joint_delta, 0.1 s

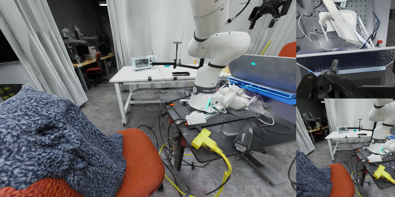R joints -150 -44 -15 -137 -7 92 19, 311 56 438, -4 4 -100, 0 100 4, 88. Camera -416 -478 390, 14 87 -48, 98 -19 -5

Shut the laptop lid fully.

R493451517453474513474500
